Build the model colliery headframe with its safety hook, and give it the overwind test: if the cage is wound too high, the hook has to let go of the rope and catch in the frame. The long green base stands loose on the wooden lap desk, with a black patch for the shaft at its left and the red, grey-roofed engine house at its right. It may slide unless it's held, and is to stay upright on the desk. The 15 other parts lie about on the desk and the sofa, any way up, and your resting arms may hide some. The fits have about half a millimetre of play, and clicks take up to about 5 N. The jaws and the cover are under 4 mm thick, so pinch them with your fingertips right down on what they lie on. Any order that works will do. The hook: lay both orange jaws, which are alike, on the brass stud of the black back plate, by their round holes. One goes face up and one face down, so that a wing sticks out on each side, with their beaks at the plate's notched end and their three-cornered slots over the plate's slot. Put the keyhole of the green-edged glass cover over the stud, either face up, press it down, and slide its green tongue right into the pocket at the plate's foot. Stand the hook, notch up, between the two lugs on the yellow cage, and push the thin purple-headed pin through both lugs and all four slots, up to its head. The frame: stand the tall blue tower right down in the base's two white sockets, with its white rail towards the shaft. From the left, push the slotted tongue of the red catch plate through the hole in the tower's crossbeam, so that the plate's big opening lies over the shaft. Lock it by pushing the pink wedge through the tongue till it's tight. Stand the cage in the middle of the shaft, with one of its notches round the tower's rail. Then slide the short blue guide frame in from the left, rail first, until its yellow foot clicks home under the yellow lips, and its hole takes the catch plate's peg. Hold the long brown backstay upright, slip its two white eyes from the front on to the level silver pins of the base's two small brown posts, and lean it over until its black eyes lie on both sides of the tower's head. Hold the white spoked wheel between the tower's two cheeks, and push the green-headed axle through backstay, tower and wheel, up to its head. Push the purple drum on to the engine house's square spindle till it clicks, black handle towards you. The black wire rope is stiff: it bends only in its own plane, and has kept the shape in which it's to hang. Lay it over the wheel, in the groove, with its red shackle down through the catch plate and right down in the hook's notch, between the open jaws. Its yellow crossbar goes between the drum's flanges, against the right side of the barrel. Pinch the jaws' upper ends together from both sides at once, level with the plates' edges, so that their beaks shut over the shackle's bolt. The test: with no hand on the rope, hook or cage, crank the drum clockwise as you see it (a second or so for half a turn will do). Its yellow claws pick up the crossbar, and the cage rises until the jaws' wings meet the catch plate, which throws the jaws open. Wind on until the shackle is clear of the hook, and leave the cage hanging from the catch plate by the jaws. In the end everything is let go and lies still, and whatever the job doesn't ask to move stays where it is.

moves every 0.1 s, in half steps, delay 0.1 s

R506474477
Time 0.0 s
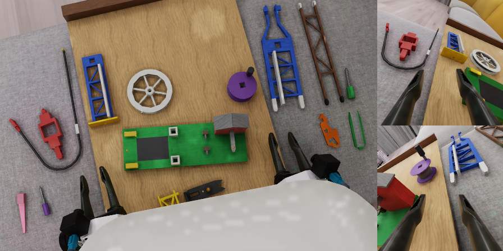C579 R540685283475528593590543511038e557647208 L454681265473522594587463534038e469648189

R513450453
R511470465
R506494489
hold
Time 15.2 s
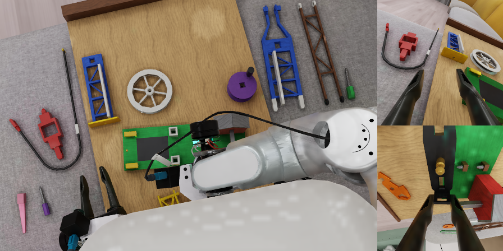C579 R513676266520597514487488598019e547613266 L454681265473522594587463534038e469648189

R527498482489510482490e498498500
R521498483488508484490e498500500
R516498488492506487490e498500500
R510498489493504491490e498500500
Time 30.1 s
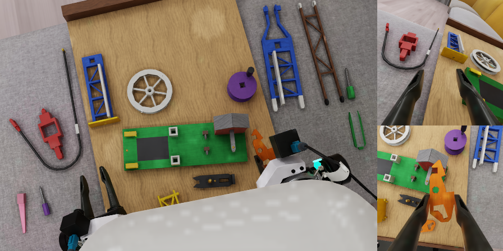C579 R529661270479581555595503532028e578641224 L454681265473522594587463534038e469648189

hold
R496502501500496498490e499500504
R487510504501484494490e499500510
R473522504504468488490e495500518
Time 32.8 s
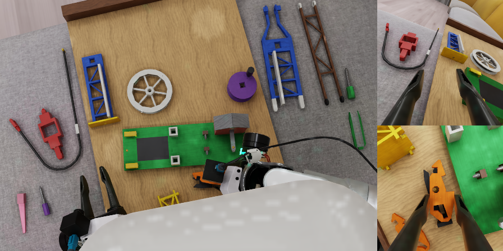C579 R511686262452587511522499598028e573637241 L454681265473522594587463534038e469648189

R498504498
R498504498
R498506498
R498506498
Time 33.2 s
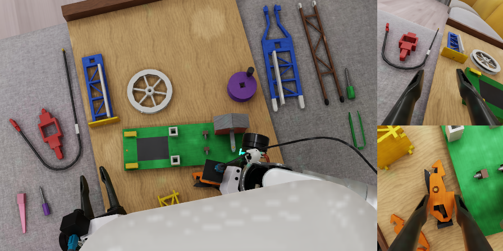C579 R511687263452587511522499598028e572638241 L454681265473522594587463534038e469648189

R499504496
R501504496
R500504498
R500506498
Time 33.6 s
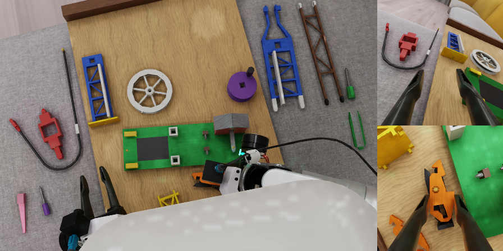C579 R511688262452587511522499598028e572638241 L454681265473522594587463534038e469648189

R498506498
R498504498
R498504498
R498504498
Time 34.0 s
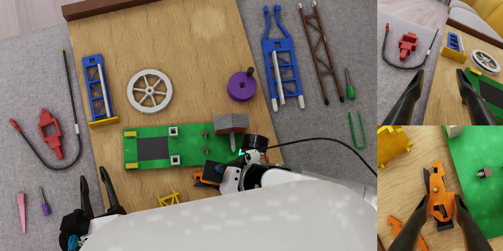C579 R511689263452587511522499598028e572638241 L454681265473522594587463534038e469648189

R498506498
R499506496
R499504496
hold
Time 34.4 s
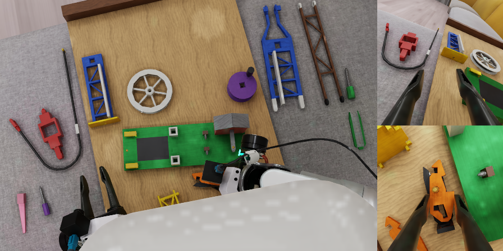C579 R511689262452587511522499598028e571638241 L454681265473522594587463534038e469648189

hold
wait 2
R500500498500500500514
R500500500500500500507
R500500500500500500505
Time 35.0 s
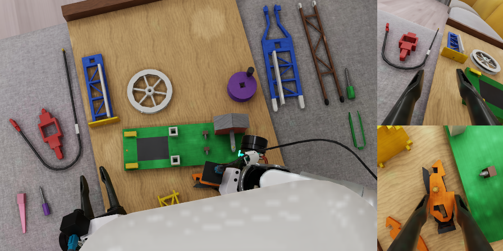C579 R511690262452587511522500598031e571638241 L454681265473522594587463534038e469648189

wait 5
R500498500
R502496500
R510476498
R517456496
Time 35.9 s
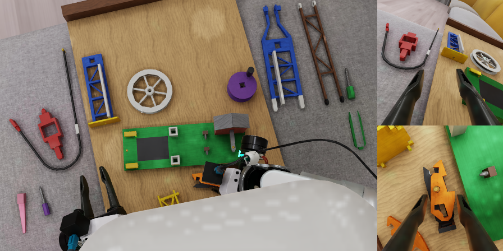C579 R511688262452587511521500598034e573638241 L454681265473522594587463534038e469648189

R530444488
R541438480
R553434472
R560432466
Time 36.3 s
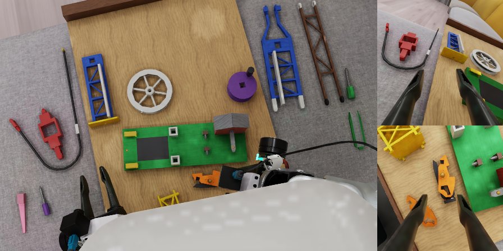C579 R518676258452587511521500598034e581632240 L454681265473522594587463534038e469648189

R537462481
R513490496
hold
hold
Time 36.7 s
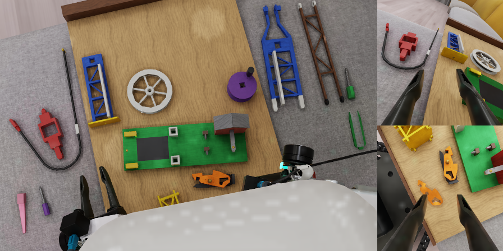C579 R523670255452587511521500598034e588626238 L454681265473522594587463534038e469648189

R498504502500496500500e498500502
R493516503504486503500e495500509
R488532502509470505500e489500521
R492544499509456505500e484498528
R501552492506448503500e481496532
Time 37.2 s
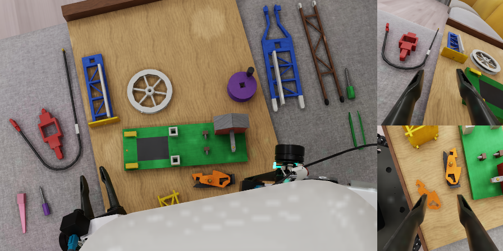C579 R522675255448585506506496600034e587625241 L454681265473522594587463534038e469648189

R516554486501448496500e481492534
R528548486495452493500e481490532
R532536491493462491500e486490524
R523520495497476493500e492494515
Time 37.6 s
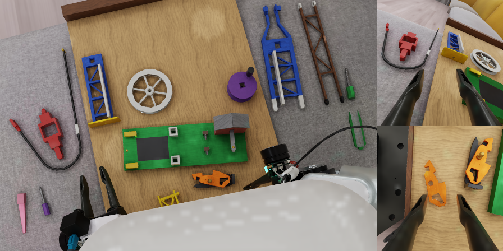C579 R526685252451586486470499595034e583624247 L454681265473522594587463534038e469648189

R508506499498490498500e497498506
hold
hold
hold
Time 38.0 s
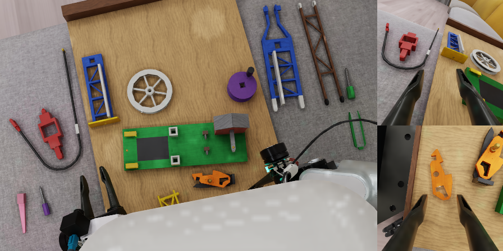C579 R528687252454587481463500593034e582624248 L454681265473522594587463534038e469648189

hold
R500502500
R500504500
R498506500
R498504500
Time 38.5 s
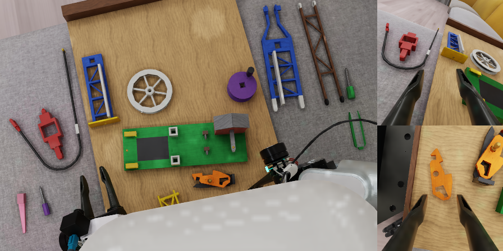C579 R528687252454587481463501593034e582624248 L454681265473522594587463534038e469648189

R498504498502502500500
R498504498
R498504498
R498506500
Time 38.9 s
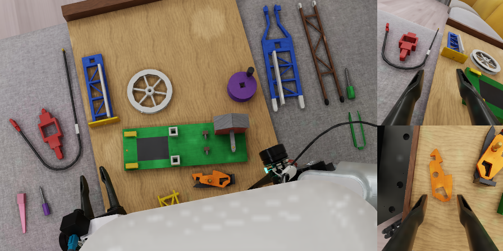C579 R528688252454587482464500593034e582624248 L454681265473522594587463534038e469648189

R498506500e493496509
R498504498e495496509
R500502502
R500504502
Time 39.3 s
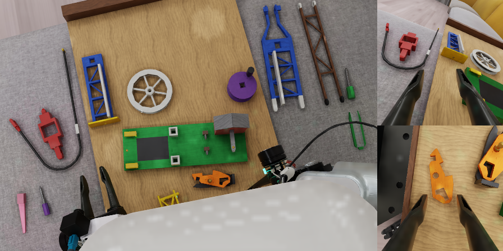C579 R527689251454587482464500593034e581624249 L454681265473522594587463534038e469648189

R498506500
R498506498
R498504498
R498504500
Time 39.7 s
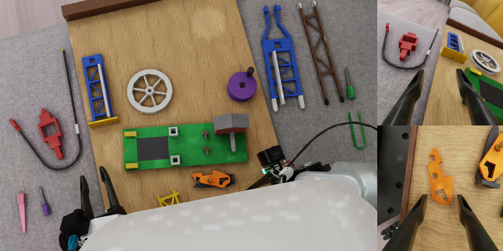C579 R527690251454587482464500593034e580625249 L454681265473522594587463534038e469648189

R498504500
R500506498
R500506498
R500504500
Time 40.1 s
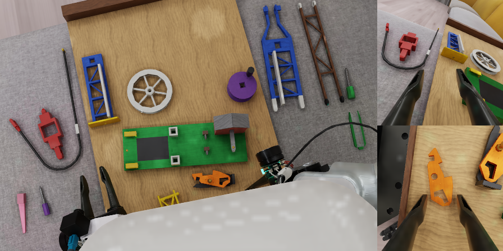C579 R527690251454587482464500593034e580625249 L454681265473522594587463534038e469648189

R498504500
R498504498
R498506498
R498506500
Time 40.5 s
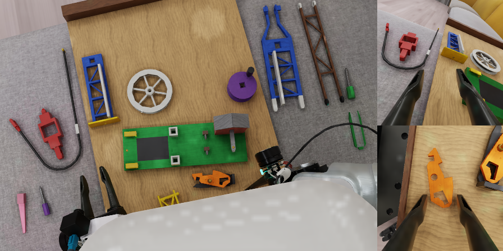C579 R526691251454587482464500593034e579626249 L454681265473522594587463534038e469648189

hold
R500502498500500500466
R500502498500500500466
R500500498500500500475
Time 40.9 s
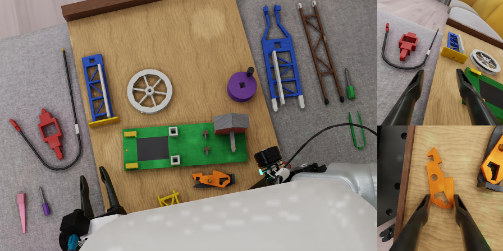C579 R526692251454587482464500593026e579626249 L454681265473522594587463534038e469648189

R500500498500500500475
R502500500500500500475
R502500500
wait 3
R500486500 L508492503497506495500
R500472500 L517484507493512491500
R494460511507498509490 L529474508490520484500
R491454519515494518490 L537468510489526480500
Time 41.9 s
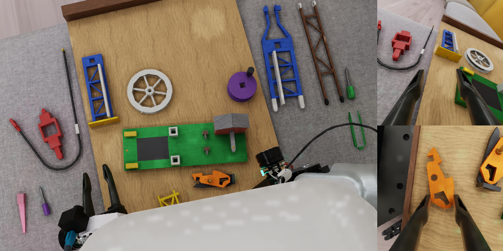C579 R526688251453587483464499593026e581624249 L457678266480527594587460530038e468647188

R490456527523492524490 L539464512489528478500
R489458531524492528490 L541464512487528478500e468496495
R487458530524492528490 L541462512487528478500e469498501
R490460529524492528490 L540462514489530478500
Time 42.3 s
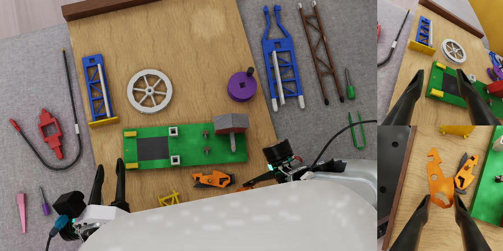C579 R524679256439579492460478589026e584620248 L465671268505537593583447517038e464646186

R490460529526490528490 L538462514489528478500
R489458531526490528490 L538460514489528480500
R487458530524492528490 L538460514489528478500
R489460531524492528490 L538460514487528478500
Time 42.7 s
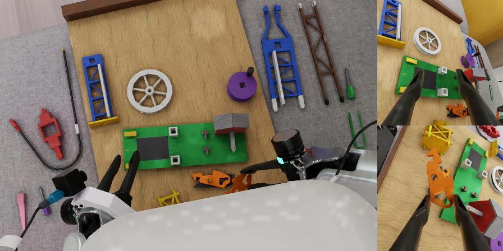C579 R522671261424565501461454580026e586617248 L474664271531543585576435505038e460647189

R490460529526492528490 L538460514487528480500
R490458529526492528490 L538460514489528478500
R490458529524490528490 L538460514489526478500
R489460531524490528490 L536460514489526478500
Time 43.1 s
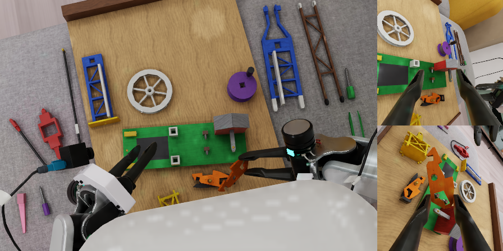C579 R520663267412547505468433567026e587617248 L482656273555544572564423498038e458647197

R488460528526492528490 L538460514489528478500
R488458527526492528490 L538460514487528478500
R490458527524490528490 L540460514487528478500
R490458529524490528490 L540460514489528478500
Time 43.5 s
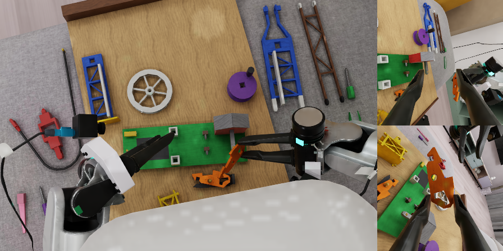C579 R518654273404527506480417552026e585617249 L491648276575539554550413494038e457647208

R488458528526490528490 L541460512489528478500
R488458527526490528490 L539460512487528478500
R488458527526492528490 L539460512487528478500
R490458527524492528490 L540458514487528478500
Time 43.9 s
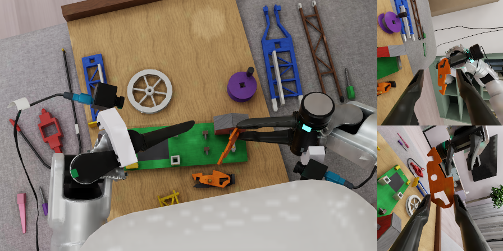C579 R515646278400506502495406534026e582619252 L499640278589530534533406494038e459645219

R490458527524490530490 L541458512487528478500e500472553
R488456528526490530490 L539458512487528476500e496468552
R491470519517494519490 L519480509494516489500
R495484509509498509490 L506492503
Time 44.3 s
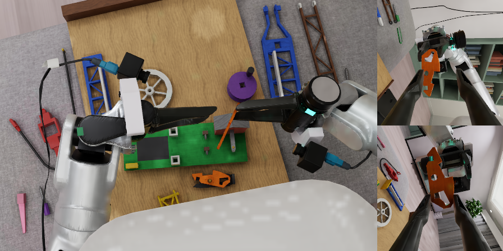C579 R514638283401487494511402518026e577621255 L507633281598517514517401498038e460640228

R497490506505500507490
R497490506503498507490
R497490506503498505490 Le482494501
R497490506503500505490 Le479494503
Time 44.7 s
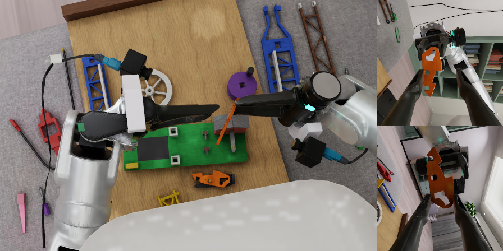C579 R513636284402483493515402515026e575621256 L507632281598516512516401498038e460639229

R497492504503500505490
R497492504503498505490
R499492504503498505490
R499492504
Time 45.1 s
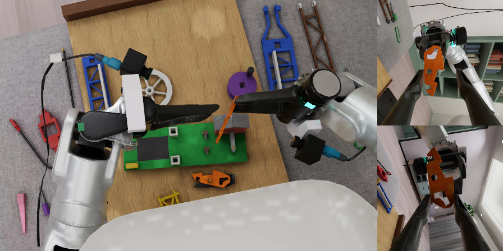C579 R513635285402482491517402513026e574622256 L507632281598516512517401498038e458639230

R497492504503500505490
R497492506503500507490
R497492506503498505490
R497492504503498505490
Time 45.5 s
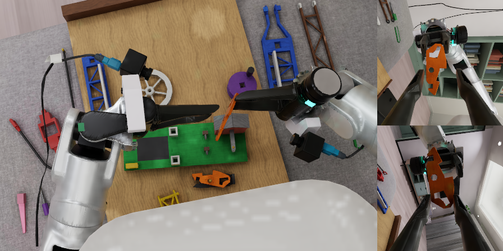C579 R513635285403479491520403511026e573622256 L507632281598516512517401498038e457638230

R497492504e494510497 Le488494502
R499492504503500505490e495512495 Le488494502
R500496502
hold
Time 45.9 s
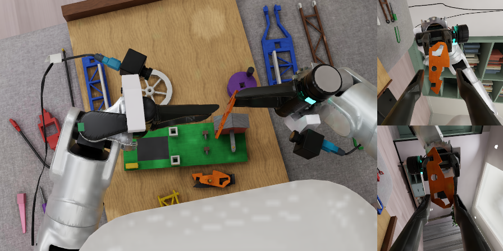C579 R513633286403477490522403509026e572623256 L507632281598516512517401498038e456638230

hold
hold
hold
hold
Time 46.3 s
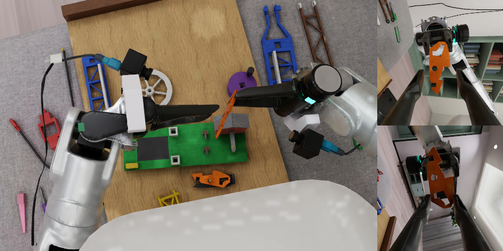C579 R512633286403477490522403509026e572623256 L507632281598516512517401498038e456638230

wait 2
L502500500
L506502501
L506502499
L506502499
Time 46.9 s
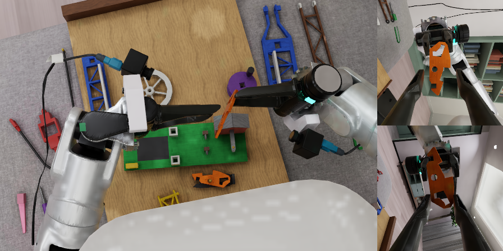C579 R512633286403477490522403509026e572623256 L508632281598516512517401497038e456638230

L504502501
L504502501
L506502501
L506500501
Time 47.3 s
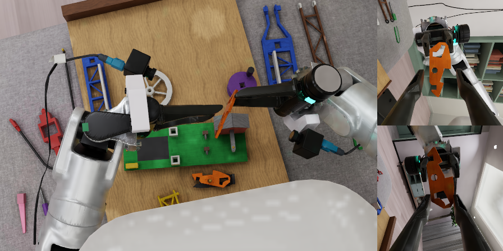C579 R512633286403477490522403509026e572623256 L508632281598516512517401498038e457638230

L506502501
L506502501
L506502501
L506502501
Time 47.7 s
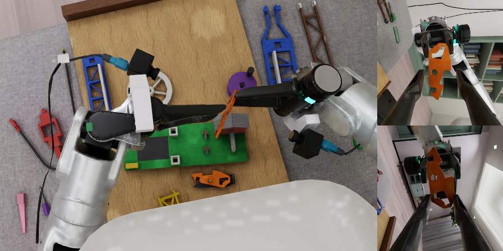C579 R512633286403477490522403509026e572623256 L509632281598516512517401497038e457638230

L506502501
L504500501
L506500501
L506502501
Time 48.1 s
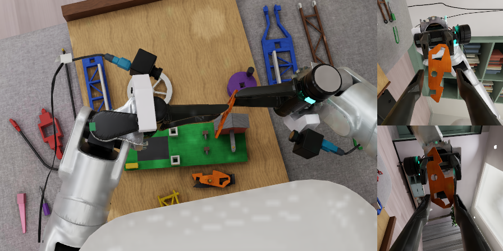C579 R512633286403477490522403509026e572623256 L510632281598516512517401497038e458638231

L506502501
L506502501
L506502501
L506502501
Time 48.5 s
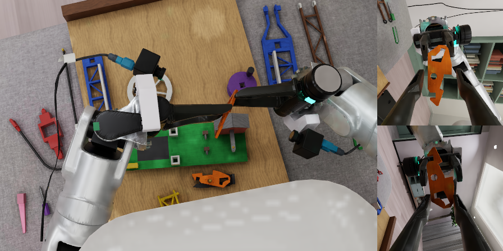C579 R512633286403477490522403509026e572623256 L511633281598516512517401498038e459638231

L504502501
L502500500500500502462
L502500500500500502462
L502500500500500502472
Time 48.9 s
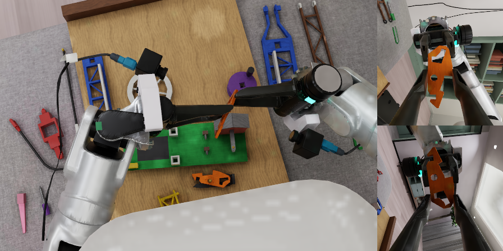C579 R512633286403477490522403509026e572623256 L512633281598517512517401498028e459638231

L500502500500500500472
L500502500500500500472
hold
hold
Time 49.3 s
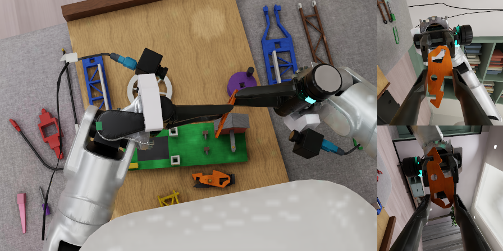C579 R512633286403477490522403509026e572623256 L512633281598517512517402497028e459638231

hold
hold
R500500500500500500514
R500500500500500500509
R500500500500500500507
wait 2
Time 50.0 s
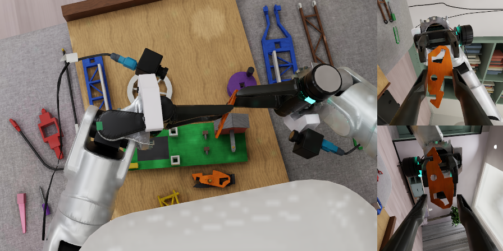C579 R512633286403477490522403509034e572623256 L512633281598517512517402498028e459638231

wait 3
R510502501
R520504501
R528506504496502499500
R528508504494504501500
R528510502494504501500
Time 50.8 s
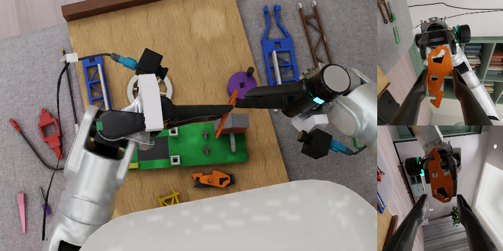C579 R516634286403477490522403511034e573624255 L512633281598517512517402498028e459638231

R522506501
R518508499484508500500 L501508496505504505490
R519512495472512500500 L501516492511506510490
R518514491472510500500 L500524490514508514490
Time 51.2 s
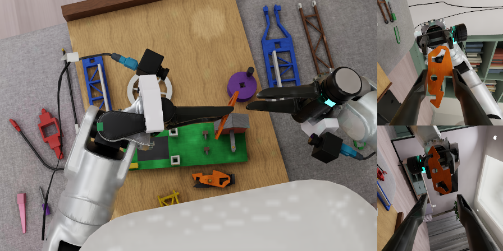C579 R520636286403476496523405519034e576624253 L512634281598519511519402495028e459638231

R515514492476510498500 L498528488516512515490
R513512492478510499500 L498530488514512514490
R509508495486506500500 L499518494509506509490
R509508495484504500500 L499518494511506510490
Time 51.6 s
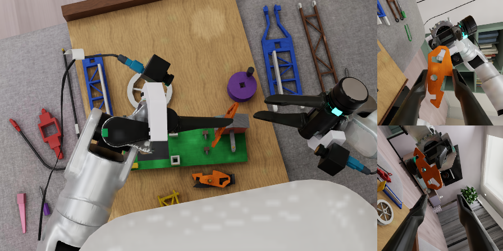C579 R523638284403476507525409533034e581624249 L512639278596526507527405483028e457638231

R511510496480508501500 L500524490514510514490
R513512494478510499500 L498528488514512516490
R509508495486506500500 L499518494511506510490
R511506496486504500500 L499520494511506510490
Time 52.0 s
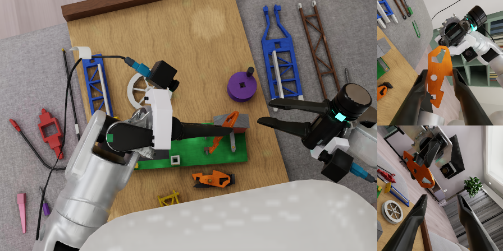C579 R525640283404477514527414544034e583624247 L512644277594534504534410473028e456638230

R511508494480506499500 L500526490514510514490
R513512492478510499500 L498530488514512516490
R509508495486506500500 L497518493509506509490
R509508495486506500500 L497518493511506510490
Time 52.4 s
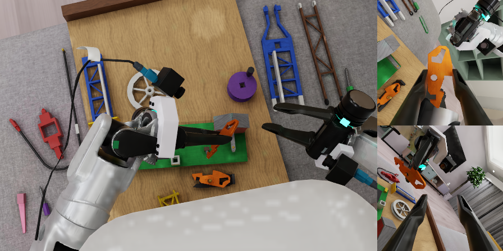C579 R527642282404480521529420553034e586623245 L512648275591542501539416462028e455638230

R511510494480508499500 L500526490514510512490
R513512492478508499500 L500528488516512515490
R511508496486506500500 L499520492510506512490
R509508495484506500500 L499518492511506510490
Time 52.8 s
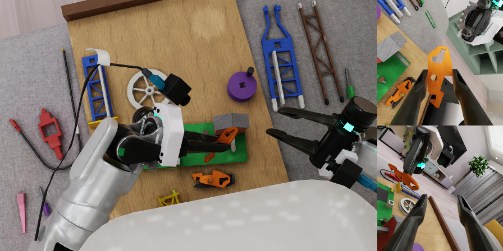C579 R529644281406483528532428562034e588622243 L512653273587549500543424452028e455638229

R511510494480508499500 L498526490512510512490
R513512492478508499500 L498528490514512514490
R509508495486506500500 L499520494510506512490
R509508495486506500500 L499518494511506510490
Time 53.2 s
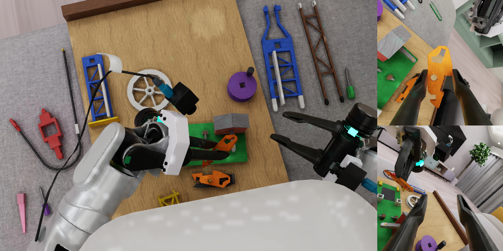C579 R531645279407487535535437569034e590621241 L511657271583556500546432442028e454638229

R511510496480508499500 L498524490514510512490
R513512494478508499500 L498528488514510514490
R509508495486506500500 L499520492509506509490
R509508493486506500500 L499518492511508510490
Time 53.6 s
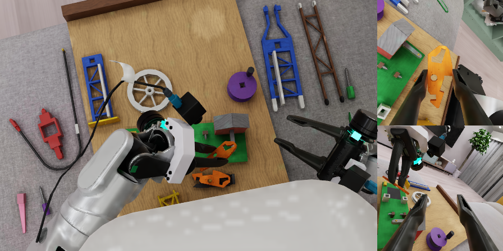C579 R533647278409492541539446575034e591619239 L511662269578563500547442434028e453638228

R511510494480508499500 L498524490514510514490
R513512492478508499500 L498528488516510515490
R509508495486504500500 L499520492511506510490
R509508495484506500500 L499518492509508509490
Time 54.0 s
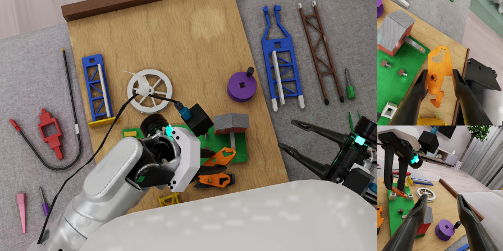C579 R534649277411497546542456579034e593618238 L511666267572569502548453426028e453639227

R513510494480508499500 L497524491514510514490
R513512492478508499500 L498528490516510515490
R509508495486506500500 L499518492509508509490
R509508495486506500500 L499518492509508509490
